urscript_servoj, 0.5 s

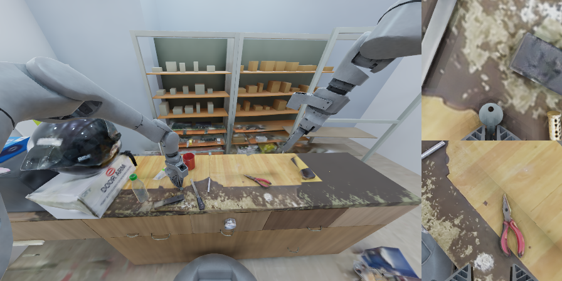R joints 94 -72 -126 -115 55 -77 57, 471 -300 335, 17 20 -97, 76 -64 0, 32. L joints -62 28 152 -89 -26 -5 -43, 514 212 19, 0 0 -100, -73 68 0, 6. Base. Camera 47 27 636, 84 -1 -54, -1 -100 0
servoj([1.6378, -1.2553, -2.2072, -2.0005, 0.9629, -1.3451, 0.9944]) # right
rq_move(187) # right
servoj([-1.0801, 0.4870, 2.6553, -1.5486, -0.4497, -0.0834, -0.7459]) # left
rq_move(242) # left
set_base([0.000, 0.000, 0.0000])

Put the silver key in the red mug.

rq_move(184) # right
servoj([-1.1811, 0.4646, 2.6386, -1.5200, -0.3787, -0.1946, -0.8038]) # left
rq_move(250) # left
set_base([0.000, 0.000, -0.0001])
